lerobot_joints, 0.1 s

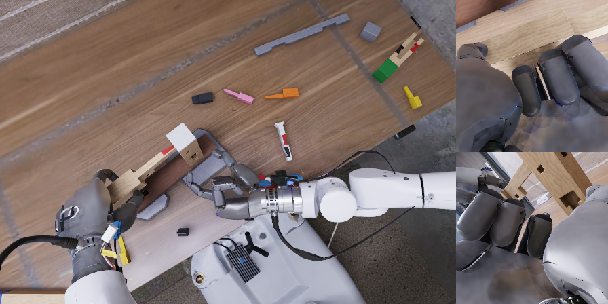R joints -24 -56 -80 -108 -168 -18 9, 509 -12 131, 99 17 4, 17 -98 -3, 62, tips -28 -128 240, -27 -197 240, -4 -138 138, 19 -142 130, 32 -145 124. L joints 46 37 29 -133 67 50 -58, 538 146 187, 11 -24 -96, 90 43 0, 37, tips -50 144 230, -48 189 231, -18 138 131, 4 142 127, 22 145 123. Camera 386 2 768, 18 -11 -98, -54 -84 0
{"right_j1.pos": -24.2, "right_j2.pos": -56.3, "right_j3.pos": -79.9, "right_j4.pos": -107.7, "right_j5.pos": -168.4, "right_j6.pos": -17.8, "right_j7.pos": 9.2, "right_grip.pos": 65, "right_thumb_x.pos": -28.0, "right_thumb_y.pos": -128.1, "right_thumb_z.pos": 240.1, "right_index_x.pos": -26.8, "right_index_y.pos": -197.2, "right_index_z.pos": 239.8, "right_middle_x.pos": -4.0, "right_middle_y.pos": -138.1, "right_middle_z.pos": 138.4, "right_ring_x.pos": 18.6, "right_ring_y.pos": -141.9, "right_ring_z.pos": 130.0, "right_little_x.pos": 32.5, "right_little_y.pos": -145.1, "right_little_z.pos": 123.9, "left_j1.pos": 46.1, "left_j2.pos": 37.5, "left_j3.pos": 29.1, "left_j4.pos": -133.0, "left_j5.pos": 67.0, "left_j6.pos": 50.2, "left_j7.pos": -57.9, "left_grip.pos": 39, "left_thumb_x.pos": -50.2, "left_thumb_y.pos": 144.1, "left_thumb_z.pos": 229.8, "left_index_x.pos": -48.4, "left_index_y.pos": 189.4, "left_index_z.pos": 230.7, "left_middle_x.pos": -18.4, "left_middle_y.pos": 138.3, "left_middle_z.pos": 130.6, "left_ring_x.pos": 4.3, "left_ring_y.pos": 141.9, "left_ring_z.pos": 127.0, "left_little_x.pos": 22.4, "left_little_y.pos": 144.6, "left_little_z.pos": 123.2}

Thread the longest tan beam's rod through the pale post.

{"right_j1.pos": -24.2, "right_j2.pos": -56.3, "right_j3.pos": -79.9, "right_j4.pos": -107.7, "right_j5.pos": -168.4, "right_j6.pos": -17.8, "right_j7.pos": 9.2, "right_grip.pos": 67, "right_thumb_x.pos": -27.9, "right_thumb_y.pos": -128.3, "right_thumb_z.pos": 240.1, "right_index_x.pos": -26.6, "right_index_y.pos": -196.7, "right_index_z.pos": 239.7, "right_middle_x.pos": -4.0, "right_middle_y.pos": -138.1, "right_middle_z.pos": 138.4, "right_ring_x.pos": 18.6, "right_ring_y.pos": -141.9, "right_ring_z.pos": 130.0, "right_little_x.pos": 32.5, "right_little_y.pos": -145.1, "right_little_z.pos": 123.9, "left_j1.pos": 44.5, "left_j2.pos": 37.5, "left_j3.pos": 31.3, "left_j4.pos": -132.7, "left_j5.pos": 67.8, "left_j6.pos": 51.5, "left_j7.pos": -58.2, "left_grip.pos": 0, "left_thumb_x.pos": -50.0, "left_thumb_y.pos": 144.2, "left_thumb_z.pos": 229.7, "left_index_x.pos": -48.4, "left_index_y.pos": 189.4, "left_index_z.pos": 230.7, "left_middle_x.pos": -18.4, "left_middle_y.pos": 138.3, "left_middle_z.pos": 130.6, "left_ring_x.pos": 4.3, "left_ring_y.pos": 141.9, "left_ring_z.pos": 127.0, "left_little_x.pos": 22.3, "left_little_y.pos": 144.7, "left_little_z.pos": 123.1}
